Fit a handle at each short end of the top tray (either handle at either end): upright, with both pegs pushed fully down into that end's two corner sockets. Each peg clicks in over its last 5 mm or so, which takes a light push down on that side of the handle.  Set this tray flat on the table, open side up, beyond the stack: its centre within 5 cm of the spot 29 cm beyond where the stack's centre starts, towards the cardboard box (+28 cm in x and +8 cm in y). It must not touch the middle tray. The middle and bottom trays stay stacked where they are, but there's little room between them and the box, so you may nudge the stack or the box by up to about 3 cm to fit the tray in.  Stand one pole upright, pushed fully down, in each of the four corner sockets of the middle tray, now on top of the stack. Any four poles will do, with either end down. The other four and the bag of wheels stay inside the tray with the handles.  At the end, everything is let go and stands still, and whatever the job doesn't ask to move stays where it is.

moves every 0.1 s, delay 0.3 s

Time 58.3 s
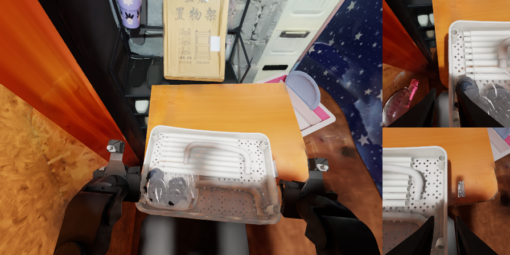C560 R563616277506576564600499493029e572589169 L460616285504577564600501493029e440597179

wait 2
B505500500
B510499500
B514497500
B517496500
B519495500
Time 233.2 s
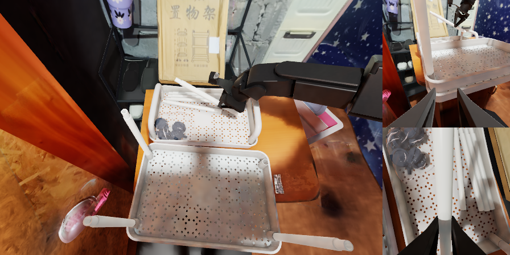C560 R523618342456586526530487594016e606545295 L460628232540510591592501460029e418558150

R520461477506501520490
R522464475506502520490
R523466473506502519490
R524472472506501518490
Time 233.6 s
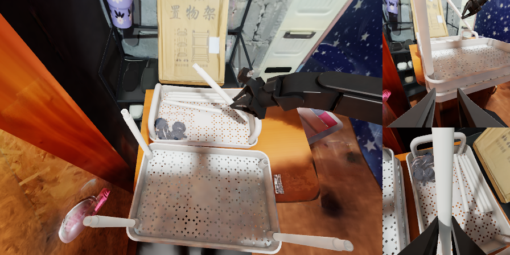C560 R530606333434568532535490593016e622542281 L460628232540510591592501460029e418558150

R523475473506501517490
R518483481503502511490
R518486480503501510490
R518483477506501515490
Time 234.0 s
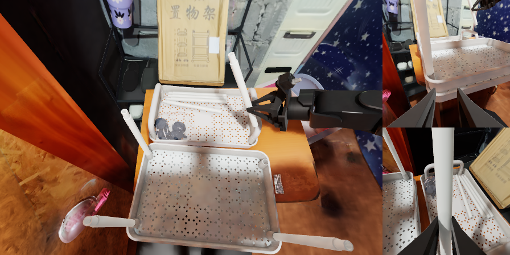C560 R538597322418544537538493592016e633538266 L460628232540510591592501460029e418558150

R522490477504502511490
R523494477503502510490
R521491475504501513490
R523497474502501511490
